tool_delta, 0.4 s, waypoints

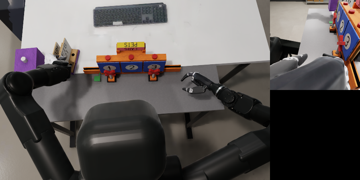R 198 979 338, -89 45 -9, -10 0 100, 32, tips -22 89 168, -23 141 175, -27 102 120, -46 104 116, -64 103 111. L -370 998 491, 24 75 61, -97 14 20, 4, tips -5 99 162, -4 129 171, 7 100 122, 26 105 118, 44 108 116. Camera 1146, -2 95 31, 100 2 0

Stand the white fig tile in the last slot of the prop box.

R502501500500500500506t500501500i500499500l500500500 L507505502500501500496i500500500m500500500
